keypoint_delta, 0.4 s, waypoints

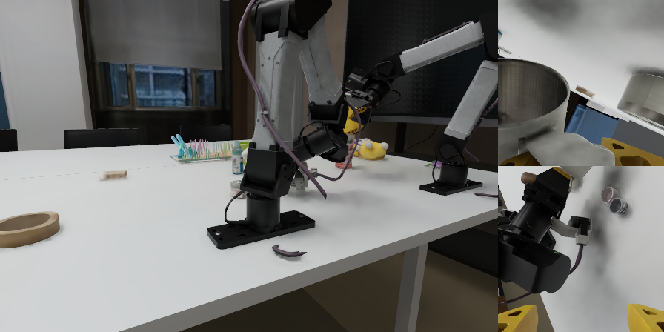R 291 38 804, -70 56 -44, 20 75 63, 52. L 45 150 695, -76 49 43, -22 43 -88, 16. Camera 219, 0 21 98, 100 0 0

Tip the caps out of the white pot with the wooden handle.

R500500500501504503499497497 L478448487504484527498493498
